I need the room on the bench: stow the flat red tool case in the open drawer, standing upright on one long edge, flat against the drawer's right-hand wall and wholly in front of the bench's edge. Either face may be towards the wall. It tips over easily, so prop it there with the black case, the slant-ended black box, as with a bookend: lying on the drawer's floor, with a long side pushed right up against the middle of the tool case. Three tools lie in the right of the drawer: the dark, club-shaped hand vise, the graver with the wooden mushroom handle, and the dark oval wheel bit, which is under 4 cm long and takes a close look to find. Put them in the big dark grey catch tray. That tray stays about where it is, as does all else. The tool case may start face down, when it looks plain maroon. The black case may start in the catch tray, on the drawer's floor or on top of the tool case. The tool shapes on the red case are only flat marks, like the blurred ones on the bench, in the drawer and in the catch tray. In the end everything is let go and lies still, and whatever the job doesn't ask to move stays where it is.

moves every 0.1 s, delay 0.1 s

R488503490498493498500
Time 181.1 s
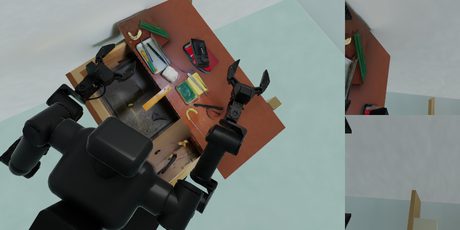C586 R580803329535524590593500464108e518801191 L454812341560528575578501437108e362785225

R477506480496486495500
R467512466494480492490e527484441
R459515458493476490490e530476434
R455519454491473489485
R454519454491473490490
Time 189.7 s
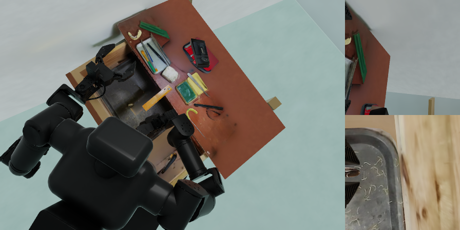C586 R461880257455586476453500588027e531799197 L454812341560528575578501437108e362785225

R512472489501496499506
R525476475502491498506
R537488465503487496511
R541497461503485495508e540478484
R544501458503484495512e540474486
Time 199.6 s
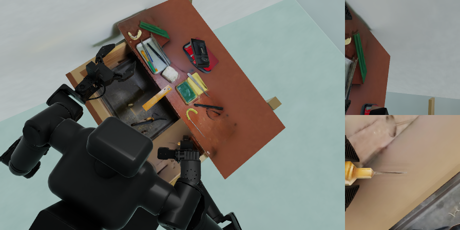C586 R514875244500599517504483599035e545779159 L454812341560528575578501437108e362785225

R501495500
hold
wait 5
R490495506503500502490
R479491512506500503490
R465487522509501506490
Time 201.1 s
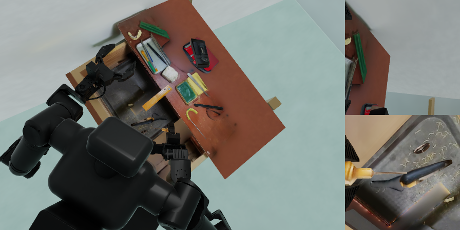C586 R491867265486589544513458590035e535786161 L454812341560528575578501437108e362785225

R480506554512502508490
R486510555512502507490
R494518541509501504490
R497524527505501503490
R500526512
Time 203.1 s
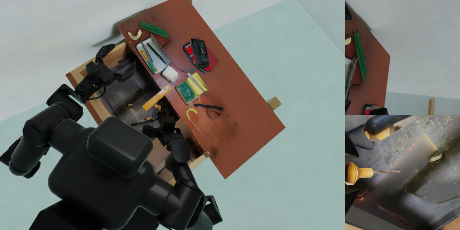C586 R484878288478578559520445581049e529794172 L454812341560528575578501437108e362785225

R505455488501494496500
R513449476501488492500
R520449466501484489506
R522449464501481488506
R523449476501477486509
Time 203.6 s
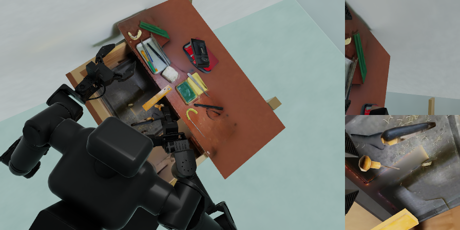C586 R489854276476581554494443582053e543784167 L454812341560528575578501437108e362785225

R523447491501474484506
R524448518502473483508
R523452537502472484505
R522456555503474485507
R521459564503475485505
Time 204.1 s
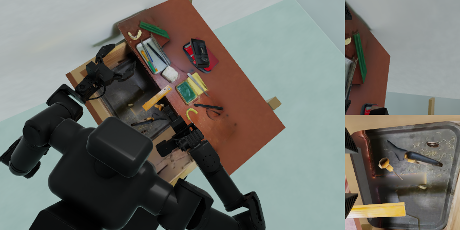C586 R498832281474588539441453566062e561774183 L454812341560528575578501437108e362785225

R518463568503475486506
R518466569503475487505
R521472567502475486507
R524476567501475485505
R529483565501474485507
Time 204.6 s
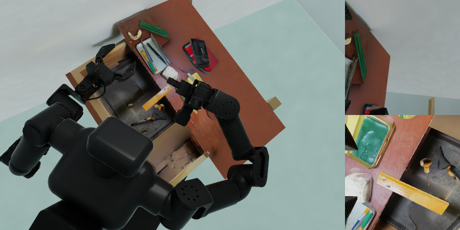C586 R507819312480594529408471528071e560768225 L454812341560528575578501437108e362785225

R533489563501474485505
R539498558501475484507
R540503554500475485505
R531502543499480489505e467438545
R533502538499480488500e469438536
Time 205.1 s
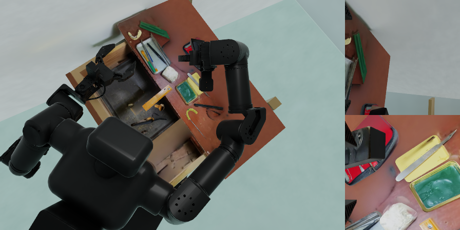C586 R520819337488596525401491489079e548748257 L454812341560528575578501437108e362785225

R533501527499485489500e477452525
R530496519500489491500e483466516
R523493512500494493500e490480509
R510496505500499496500
hold
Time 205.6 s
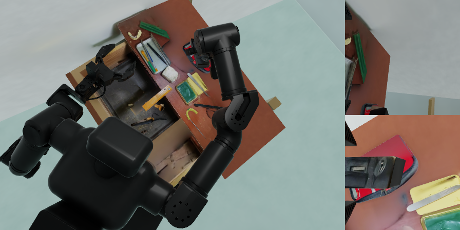C586 R528819344494597523403500476081e542736264 L454812341560528575578501437108e362785225

hold
hold
R502513499
R503525497
R502532496
R502531497
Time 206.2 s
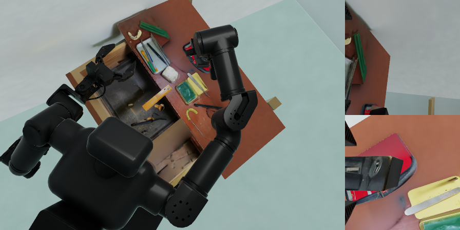C586 R528826344494597523403500476081e541738263 L454812341560528575578501437108e362785225

R500519498500500500460e500503499
R498508498500500500460e501498500
R505500500500500498460
R503499501500500500460
R501499501500500500460
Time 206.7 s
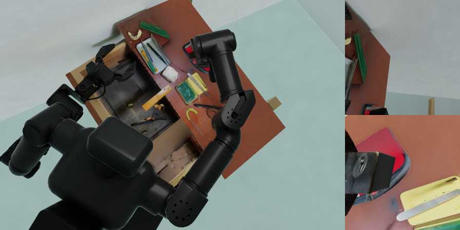C586 R528831343494597523403500476053e541739263 L454812341560528575578501437108e362785225

R501499501500500500460
R500499501500500500460
R500491501
R499482500
R499476502
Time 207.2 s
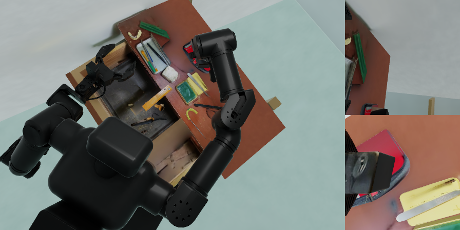C586 R528827343494597522403500475053e541738263 L454812341560528575578501437108e362785225

R501476502
R501486501
R501495501
hold
hold
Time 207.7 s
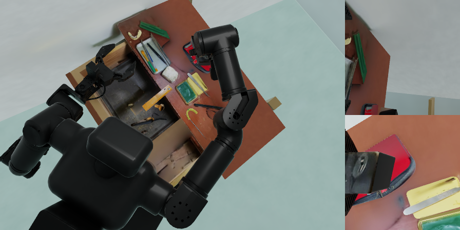C586 R528823343494597523403500475053e544736261 L454812341560528575578501437108e362785225

R493498486500501501490
R485495473500501502490
R473494459500501505490
R467493450501501506490e539518464
R463493442500501506490e542511458
R469496437499501503490
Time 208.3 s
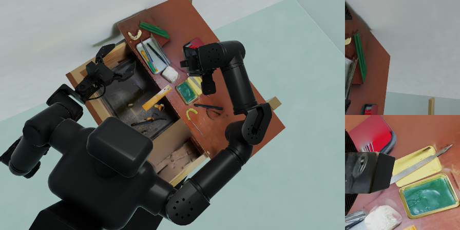C586 R514817321490596525402495479053e558744248 L454812341560528575578501437108e362785225

R469499438499501504490
R467498440499502505490
R469501439498504506490
R470505438498506507490
R474513437497509508490
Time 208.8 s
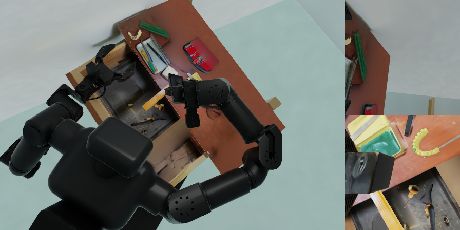C586 R499818291483595525402485488053e571750225 L454812341560528575578501437108e362785225

R477518437496512510490
R484527439494516511490
R488534440493518512490
R494541443492521511490
R497546444491523511490
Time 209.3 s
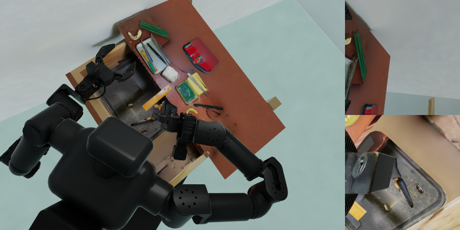C586 R494831267474593524407469517053e574756200 L454812341560528575578501437108e362785225

R499548446491523508490
R500549445491523504490
R497549446492523498490
R495550446492522492490
R491547449492520485490
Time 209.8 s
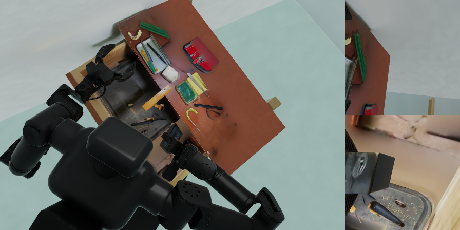C586 R498858243492597524424478561053e567764178 L454812341560528575578501437108e362785225

R488544453492518480490
R484540463493513484490e456555493
R485540470494510488490e457544493
R494533485497506494490
R494527493
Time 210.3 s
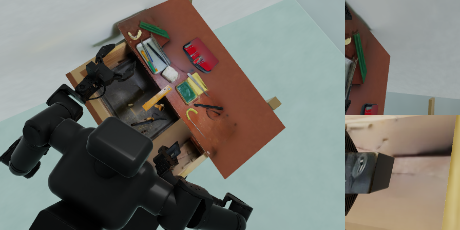C586 R495875230518597515435500576053e554781176 L454812341560528575578501437108e362785225

R499514498500500500515
R498504499500501500515
R498500501501500500513
R498500500500500500506
R498501499
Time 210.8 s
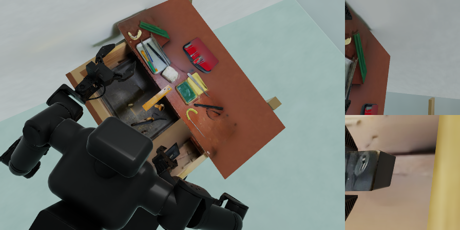C586 R495878229519597515435500576067e552783176 L454812341560528575578501437108e362785225

R498501499
hold
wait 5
R500486501
R500472501
R507460506504503506500
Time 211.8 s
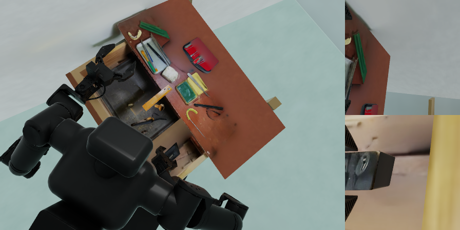C586 R494871229516597516436498577067e556775173 L454812341560528575578501437108e362785225

R515455510508506512500
R528453514511510517508
R533453518513512521508
R537455529510516518510
R534457538507518516507
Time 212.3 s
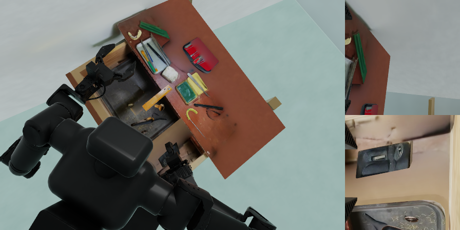C586 R504851237490595530457469584075e568756168 L454812341560528575578501437108e362785225

R526461553504519512508
R523466558500520507506
R512469565498520505507
R508473566495519505505
R503474570494519505506
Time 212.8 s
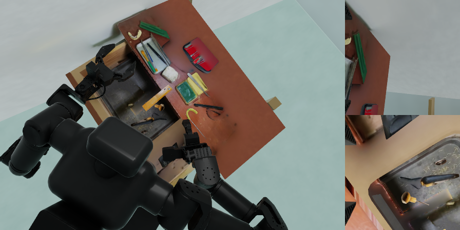C586 R513837263487595529496470595085e571755179 L454812341560528575578501437108e362785225

R506476571494519502505e481559569
R503479571494519503506e478545576
R503483569493520505505
R507485570494519504506
R508487570495519504505
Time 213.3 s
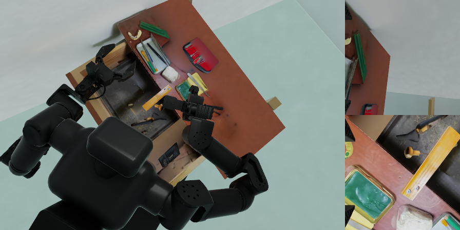C586 R516829296490598518531486594093e561774213 L454812341560528575578501437108e362785225

R510492568496520505507
R512495567497521505505e477489556
R515502564498521506507e475491547
R518504565500520506505
R517511560500519507507
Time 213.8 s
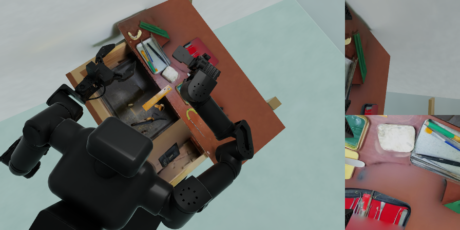C586 R522830329486597517564496577101e548773240 L454812341560528575578501437108e362785225

R515514557501519507505
R509522535500513505500
R502527515500506503500
R501519503
R499507499e501499500
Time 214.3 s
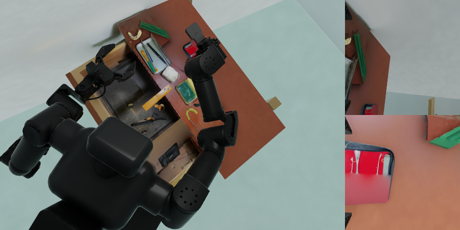C586 R526840345483596521577500563106e536773250 L454812341560528575578501437108e362785225

Re503496501
R503498500
R502499500
hold
hold
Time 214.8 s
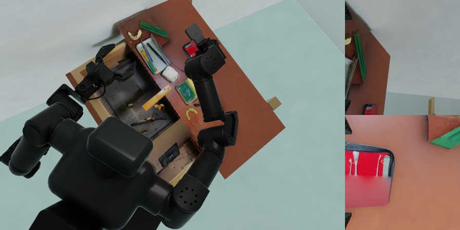C586 R526840345483596521577500564106e536773250 L454812341560528575578501437108e362785225

hold
R502502500
R502505499500499500500
R502506498
R502508498
R501509498
R500507498e505497500
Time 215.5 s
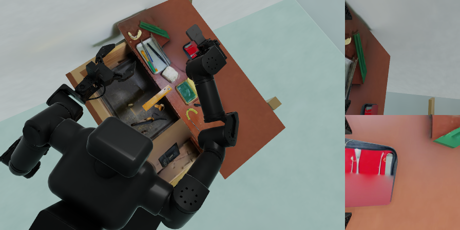C586 R527842345483596521577499564106e537773249 L454812341560528575578501437108e362785225

R499507499e505496500
R503506500
R500505500
R499506500
R498508499
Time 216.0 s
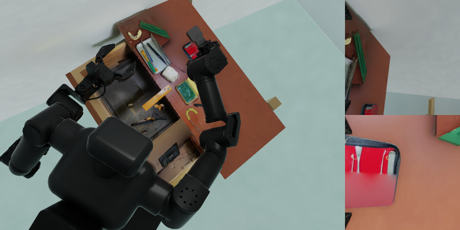C586 R527845345483596521577499564107e537773249 L454812341560528575578501437108e362785225

R500500500
R500500500
hold
hold
R499498500
